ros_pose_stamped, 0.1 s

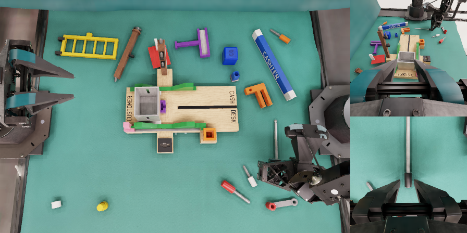R -129 -263 20, 19 -2 -98, -8 -100 0, 24. L 24 217 247, 8 -93 -35, -100 -8 -1, 34. Camera -130 10 673, 22 0 -98, 0 -100 0
right_pose: {position: {x: -0.1286, y: -0.2630, z: 0.0196}, orientation: {x: 0.995, y: -0.041, z: 0.093, w: 0.006}}
right_gripper: {position: 0.0236}
left_pose: {position: {x: 0.0242, y: 0.2172, z: 0.2474}, orientation: {x: 0.604, y: -0.559, z: 0.419, w: 0.383}}
left_gripper: {position: 0.0337}

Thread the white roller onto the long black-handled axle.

right_pose: {position: {x: -0.1256, y: -0.2648, z: 0.0173}, orientation: {x: 0.995, y: -0.041, z: 0.095, w: 0.010}}
right_gripper: {position: 0.0237}
left_pose: {position: {x: 0.0241, y: 0.2172, z: 0.2475}, orientation: {x: 0.604, y: -0.559, z: 0.420, w: 0.383}}
left_gripper: {position: 0.0347}
